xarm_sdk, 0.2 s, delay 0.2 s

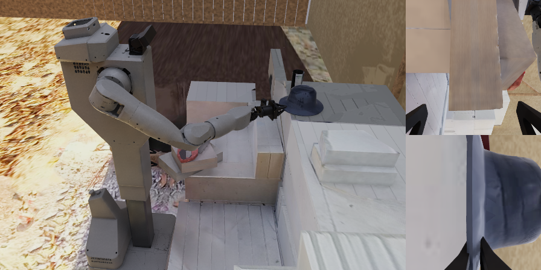R 831 241 612, 90 43 -1, 0 1 100, 8. L 75 186 223, 99 -16 3, -2 3 100, 90. Camera 580 -1529 1608, -10 82 -56, 99 12 0
right.set_servo_cartesian([830.9, 240.9, 611.5, 90.3, 0.4, 115.3])
right.set_gripper_position(80)
left.set_servo_cartesian([75.0, 185.6, 222.9, 88.5, 1.2, 80.8])
left.set_gripper_position(847)

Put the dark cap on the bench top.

right.set_servo_cartesian([832.9, 241.4, 634.8, 94.2, 6.1, 115.6])
right.set_gripper_position(0)
left.set_servo_cartesian([74.8, 185.6, 222.8, 88.5, 1.2, 80.8])
left.set_gripper_position(850)
